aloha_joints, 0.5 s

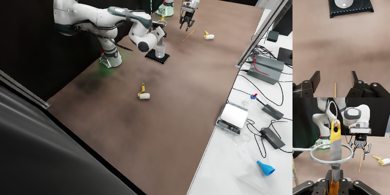R joints -94 49 100 -153 39 134 -121, 351 -261 278, -19 95 -26, 98 19 -1, 17. L joints -66 14 23 -129 -62 147 106, 403 85 132, -5 -51 -86, -99 14 -2, 64. Camera 844 -1138 868, -35 42 -84, 83 56 -6
[-1.152, 0.249, 0.398, -2.256, -1.087, 2.569, 1.854, 0.72, -1.645, 0.864, 1.738, -2.673, 0.678, 2.341, -2.117, 0.20]

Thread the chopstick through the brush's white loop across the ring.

[-1.128, 0.146, 0.489, -2.376, -0.931, 2.549, 1.809, 0.62, -1.589, 0.984, 1.647, -2.693, 0.743, 2.358, -2.214, 0.00]
